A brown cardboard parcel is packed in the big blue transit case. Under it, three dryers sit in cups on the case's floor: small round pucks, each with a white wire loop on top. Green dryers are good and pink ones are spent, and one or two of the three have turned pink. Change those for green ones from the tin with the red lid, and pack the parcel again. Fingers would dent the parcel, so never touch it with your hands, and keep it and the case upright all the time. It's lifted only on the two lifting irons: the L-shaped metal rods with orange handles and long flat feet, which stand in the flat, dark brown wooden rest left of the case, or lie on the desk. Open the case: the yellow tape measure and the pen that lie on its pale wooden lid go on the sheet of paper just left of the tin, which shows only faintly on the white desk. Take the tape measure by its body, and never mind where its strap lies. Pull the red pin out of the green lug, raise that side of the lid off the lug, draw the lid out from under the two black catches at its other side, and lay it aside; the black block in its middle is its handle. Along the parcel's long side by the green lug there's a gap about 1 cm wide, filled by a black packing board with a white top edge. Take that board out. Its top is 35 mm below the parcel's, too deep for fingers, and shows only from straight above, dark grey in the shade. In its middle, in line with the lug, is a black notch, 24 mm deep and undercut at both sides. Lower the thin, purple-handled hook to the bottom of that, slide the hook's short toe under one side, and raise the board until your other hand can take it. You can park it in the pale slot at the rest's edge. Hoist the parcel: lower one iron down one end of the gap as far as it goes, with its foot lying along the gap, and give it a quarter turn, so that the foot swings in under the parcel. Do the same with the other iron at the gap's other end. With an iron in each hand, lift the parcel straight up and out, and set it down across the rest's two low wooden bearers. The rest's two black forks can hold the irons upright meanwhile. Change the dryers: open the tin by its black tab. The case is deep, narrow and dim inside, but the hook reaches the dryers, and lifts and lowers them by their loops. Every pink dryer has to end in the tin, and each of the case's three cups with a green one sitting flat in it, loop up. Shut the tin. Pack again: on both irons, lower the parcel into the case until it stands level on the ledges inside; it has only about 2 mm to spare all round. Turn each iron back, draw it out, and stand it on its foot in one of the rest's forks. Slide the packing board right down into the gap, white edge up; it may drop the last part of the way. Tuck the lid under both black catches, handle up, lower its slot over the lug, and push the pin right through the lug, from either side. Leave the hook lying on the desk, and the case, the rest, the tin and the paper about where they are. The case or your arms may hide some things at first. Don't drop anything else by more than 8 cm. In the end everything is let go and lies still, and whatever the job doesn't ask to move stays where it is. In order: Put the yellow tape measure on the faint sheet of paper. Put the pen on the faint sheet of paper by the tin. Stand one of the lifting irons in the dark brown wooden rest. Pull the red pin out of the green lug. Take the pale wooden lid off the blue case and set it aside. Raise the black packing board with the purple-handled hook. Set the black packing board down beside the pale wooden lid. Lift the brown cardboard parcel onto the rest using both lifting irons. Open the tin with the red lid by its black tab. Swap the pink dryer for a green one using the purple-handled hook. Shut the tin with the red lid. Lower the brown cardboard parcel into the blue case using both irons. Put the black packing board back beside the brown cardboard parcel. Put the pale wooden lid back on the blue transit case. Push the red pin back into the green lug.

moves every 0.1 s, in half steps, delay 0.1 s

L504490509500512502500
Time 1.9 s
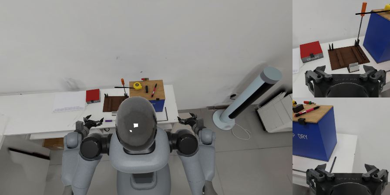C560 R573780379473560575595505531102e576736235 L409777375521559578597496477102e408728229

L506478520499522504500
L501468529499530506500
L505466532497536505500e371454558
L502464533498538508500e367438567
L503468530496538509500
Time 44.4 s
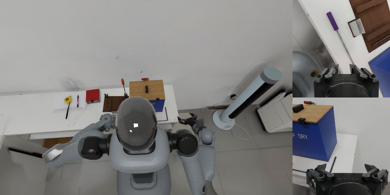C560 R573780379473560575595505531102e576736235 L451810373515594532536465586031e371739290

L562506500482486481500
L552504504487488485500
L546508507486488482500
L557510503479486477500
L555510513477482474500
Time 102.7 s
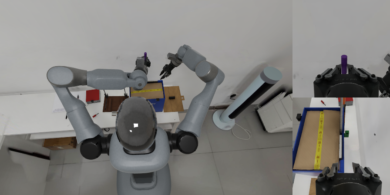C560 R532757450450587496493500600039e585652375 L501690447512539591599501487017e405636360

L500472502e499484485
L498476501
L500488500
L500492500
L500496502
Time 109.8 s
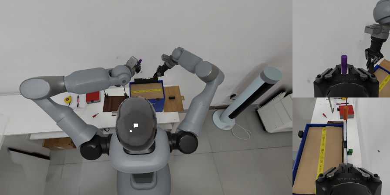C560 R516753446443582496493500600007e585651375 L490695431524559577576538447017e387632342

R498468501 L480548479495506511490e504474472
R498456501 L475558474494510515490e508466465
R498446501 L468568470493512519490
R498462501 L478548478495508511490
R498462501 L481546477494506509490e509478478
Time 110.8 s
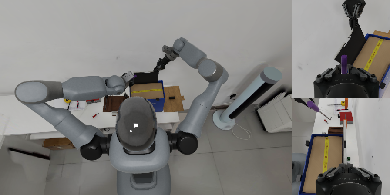C560 R516735446443582495493501600007e585643370 L479720420523570567559545433017e388627334

R499440504 L465566467490510514490
R503460503 L476546478494506509490
R501470502 L475548476492506506490e521478489
R500474500 L472556473490508508490e528470486
R500468502 L460564468489508512490
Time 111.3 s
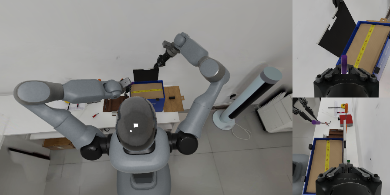C560 R516725446443582495493500600007e585641369 L473733414522577560550545425017e391622331

R500478502 L474544478492506508490
R501484488498500500493 L476544478490506506490e518486500
R502488474494498499493 L469554476488508507490e524484502
R502488467492498500493 L457562471488508509490
R503494478494500501493 L472542481490504506490
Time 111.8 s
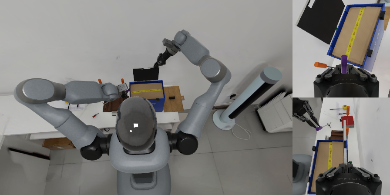C560 R516721443443582493492503600007e586639366 L465746408520583552540541418017e395620331

R507496461492498500493 L472544479488504505490e514494510
R511496437488496499493 L464552479488508507490e519494515
R513496427486496499493 L454560477486508509490
R508498450492498500493 L468540486488504505490
R508502448492498500493 L468540488488504507490
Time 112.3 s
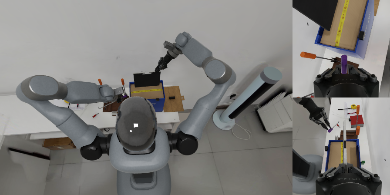C560 R517720430444582484490512599007e590636362 L458757403519589541534534412017e396621335

R511504435490498500493 L459548484486506509490
R516504426487498501493 L451558480482506508490
R510502449492498500493 L467538490488504505490
R514508450492498500493 L463536491488504507490e519502523
R517510438490498500493 L457546484483506510490e524506530
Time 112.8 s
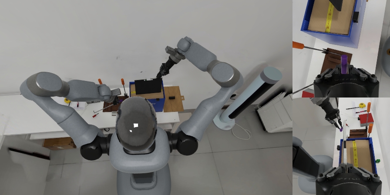C560 R520721417445580477488519597007e595635356 L449768399516594529526524407017e398623340

R521514429487498501493 L446554483481506512490
R514510450492498500493 L463536491488504507490
R515512464494498501493 L461534491488504507490
R516514467 L455544481481506512490
R521520464494500501493 L445552479480506514490
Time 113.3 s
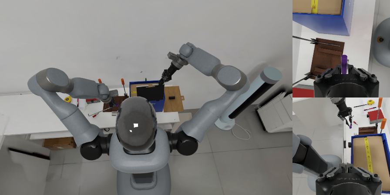C560 R524725405445578471487526596007e600635352 L439779394508599513520511403017e402626348

R512512474 L463532491489504510490
R512512482 L462532487488502509490
R516516485 L454542479483506512490
R520520484498500501493 L444548475480506516490
R531534483 L450546476480506516490
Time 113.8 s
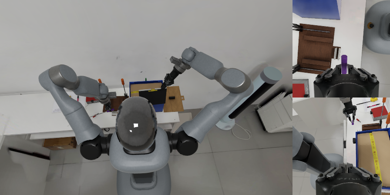C560 R528729400445578470487528595007e604637349 L428790389499600498514498401017e407632357

R541548481 L450544476482506516490
R546556478 L450544476482506516490
R528534484 L467528484487504511490
R528536486500500500493 L468530486489504512490
R536548488502500499493 L460540478486506515490e513544534
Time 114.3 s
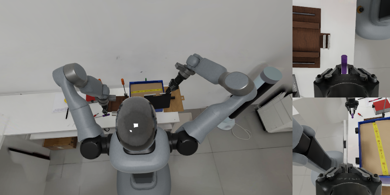C560 R537740397445578470486527595007e609641348 L418799384487598485510486402017e413640367

R545558484501500496493 L454548469481506518490e513556540
R528536486 L475530484488504509490
R521538491502502500493 L478534489489506510490
R525556491504502499493 L471548485486506515490
R532568487502502499493 L465558473482506516490
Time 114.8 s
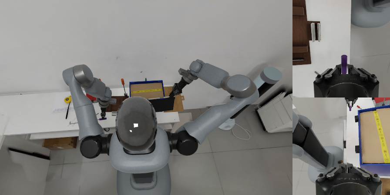C560 R546753395447580473488525596007e612645347 L410810377474592472508473404017e417652375

R519540490 L476536490491504510490e508548520
R507536496502502500493 L484540498496504507490e498548516
R501546502504502499493 L495556497494502507490
R498556500502504500493 L497558493495502505490
R493556504503504503493 L501548504
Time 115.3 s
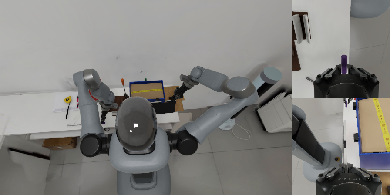C560 R548765396447582477491522597007e614650349 L406822374466588466507467406017e421666381

R488562509503504503493 L499526506
R484566515503504503493 L501508502e490510500
R484566517503502503493 Le488502497
R488558516e497542528
R495550513e498538524
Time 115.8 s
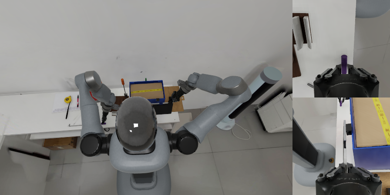C560 R545781399445581480492518598008e613657355 L406825375466588467507468406017e420671382

R498530510
R501526506
R498526510
R501526506
R501520506
